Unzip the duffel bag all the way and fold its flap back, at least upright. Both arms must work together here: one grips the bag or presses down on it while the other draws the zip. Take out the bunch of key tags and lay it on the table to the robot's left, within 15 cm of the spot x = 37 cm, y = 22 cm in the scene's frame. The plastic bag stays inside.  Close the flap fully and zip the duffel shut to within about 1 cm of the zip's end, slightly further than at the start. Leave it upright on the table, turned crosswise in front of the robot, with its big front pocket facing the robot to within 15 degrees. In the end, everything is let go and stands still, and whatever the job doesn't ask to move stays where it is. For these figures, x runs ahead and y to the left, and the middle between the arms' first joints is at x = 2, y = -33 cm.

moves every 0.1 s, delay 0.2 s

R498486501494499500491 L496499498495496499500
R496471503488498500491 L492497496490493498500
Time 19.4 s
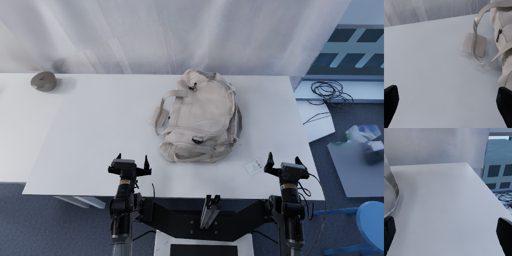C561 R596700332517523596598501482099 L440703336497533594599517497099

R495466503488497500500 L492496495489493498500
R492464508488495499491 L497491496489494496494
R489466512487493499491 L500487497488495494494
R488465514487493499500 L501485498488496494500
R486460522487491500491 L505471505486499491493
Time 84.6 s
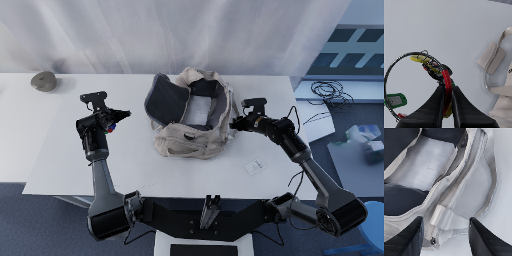C561 R550676360468573560595519526043 L423668363486573566598500520008

L473540508496496498494
L473541508496496498494
L473541508497496498494
L473541508497495498494
L473541507497495498494
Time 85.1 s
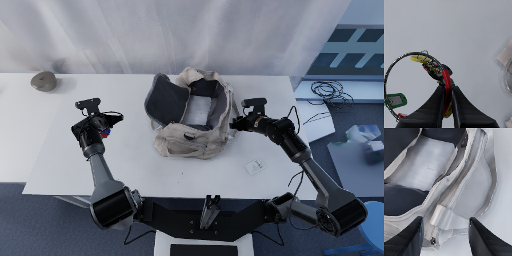C561 R550676360468573560595519526043 L413681365484577562597500525008

L472542507496495498494
L473541506496495498494
L473542505496495498494
L473542505496495498494
L473542504496495498494
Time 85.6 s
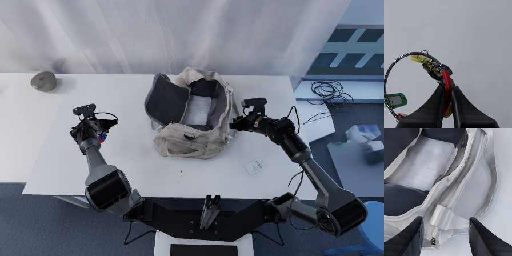C561 R550676360468573560595519526043 L403696368483580557595499530008

L475543504497495499494
L477545503497496499494
L482540502497496499494
L486542502498497499494
L489544501
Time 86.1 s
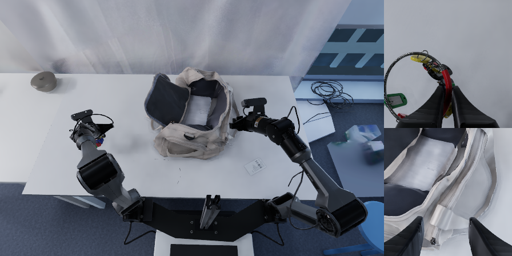C561 R550676360468573560595519526043 L393710370481582553594500534008

L492536500
L491534499
L491533500
L495535497497498497494
L499538495496498494494
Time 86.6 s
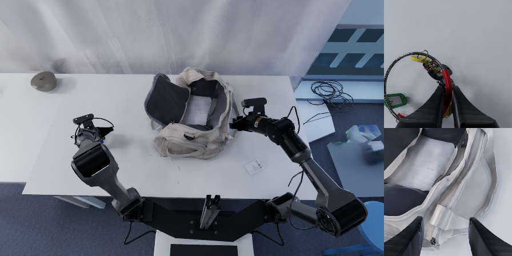C561 R550676360468573560595519526043 L388720373478580555594502535008

L504539495495498492494
L506542493494499491494
L508541490493499490494
L510543488493499490494
L511545487492499490494
